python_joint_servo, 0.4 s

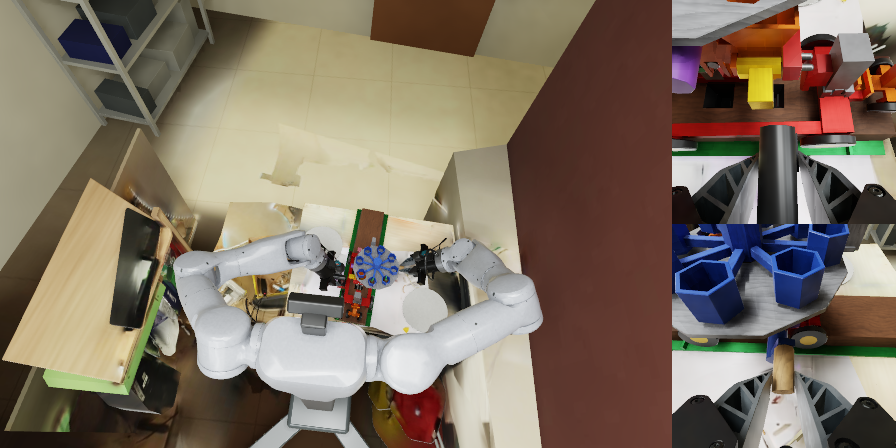R joints 12 -30 -60 -81 61 -24 46, 379 -244 103, 7 70 -71, 100 -9 0, 15. L joints 37 -53 -7 -100 -21 39 -42, 322 -32 61, -4 -49 -87, -100 9 0, 28. Camera -155 -47 1355, 48 3 -88, 10 -99 2
right.servo_j([0.209, -0.532, -1.053, -1.410, 1.068, -0.412, 0.801])
right.gripper.move(0.015)
left.servo_j([0.651, -0.925, -0.119, -1.740, -0.375, 0.689, -0.732])
left.gripper.move(0.028)

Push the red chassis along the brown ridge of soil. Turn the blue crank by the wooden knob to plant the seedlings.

right.servo_j([0.207, -0.533, -1.051, -1.412, 1.067, -0.415, 0.801])
right.gripper.move(0.006)
left.servo_j([0.648, -0.929, -0.119, -1.733, -0.374, 0.687, -0.734])
left.gripper.move(0.017)
